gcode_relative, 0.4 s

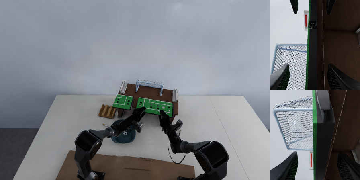R 376 -123 223, 95 30 -4, -4 -1 -100, 53. L 391 -3 225, 68 -73 1, 1 -1 -100, 54. Camera -93 33 987, 66 4 -75, 7 -100 1

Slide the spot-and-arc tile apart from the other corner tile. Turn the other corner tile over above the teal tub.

T1 G91 G1 X-0.9 Y0.6 Z-0.8 A0.4 B0.3 C0.4 S53.8
T2 G91 G1 X0.8 Y-4.7 Z-0.2 A0.3 B-0.2 C-0.6 S54.2
